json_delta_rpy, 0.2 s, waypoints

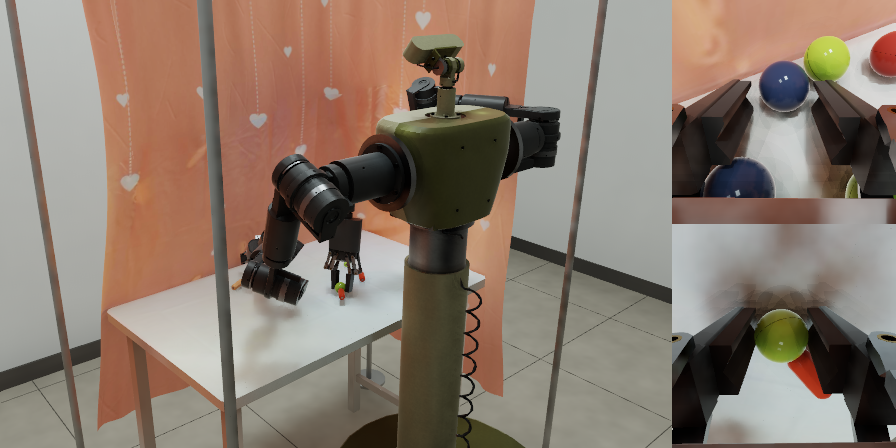R 354 -3 27, -9 15 -98, -94 -34 4, 33. L 674 75 21, 74 -34 -58, -42 -91 0, 40. Camera -988 1149 863, 72 -60 -34, -64 -77 0

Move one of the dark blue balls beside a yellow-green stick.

{"right": {"position": {"x": -5.6, "y": 2.1, "z": -1.7}, "rotation": {"roll": 0.6, "pitch": 0.3, "yaw": 0.4}, "grip": 0.33}, "left": {"position": {"x": 1.7, "y": -1.0, "z": -1.0}, "rotation": {"roll": 0.1, "pitch": 0.1, "yaw": 0.4}, "grip": 0.56}}
